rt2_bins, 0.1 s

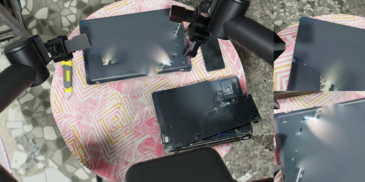R 473 -210 68, -19 32 -93, 91 -29 -29, 93. L 551 204 81, 35 -28 -89, -94 -10 -34, 0. Camera 148 45 1139, 18 -4 -98, -19 -98 0

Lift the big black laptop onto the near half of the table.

0 128 128 128 127 128 129 30 128 128 128 128 128 128 255
